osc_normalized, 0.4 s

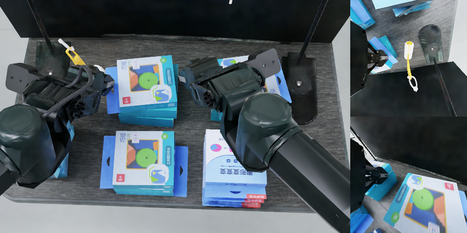R 628 12 114, 55 35 -76, -69 -33 -65, 0. L 611 181 115, 60 -27 -75, 72 -22 65, 0. Camera 163 29 907, 42 1 -91, 2 -100 0

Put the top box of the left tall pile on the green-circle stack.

[-0.009, 0.069, -0.047, 0.005, 0.004, -0.003, 1.00, 0.007, -0.061, -0.043, 0.000, 0.000, 0.000, 1.00]
